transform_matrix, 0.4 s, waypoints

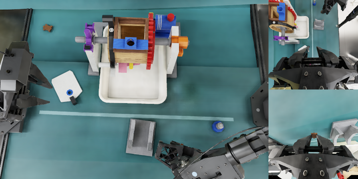R -135 -130 50, 27 -10 -96, 29 96 -1, 18. L -23 219 252, -1 -57 -82, -100 1 0, 32. Camera -176 0 785, 30 2 -95, 3 -100 -1
right matrix: -0.919 0.286 0.270 -0.135 0.270 0.958 -0.095 -0.130 -0.286 -0.014 -0.958 0.050; gripper: 0.018
left matrix: -0.009 -1.000 -0.010 -0.023 -0.820 0.013 -0.573 0.219 0.573 0.003 -0.820 0.252; gripper: 0.032

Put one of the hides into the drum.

right matrix: -0.941 0.215 0.262 -0.109 0.214 0.976 -0.032 -0.050 -0.263 0.026 -0.965 0.136; gripper: 0.004
left matrix: -0.012 -1.000 -0.011 -0.023 -0.819 0.016 -0.573 0.219 0.573 0.002 -0.820 0.252
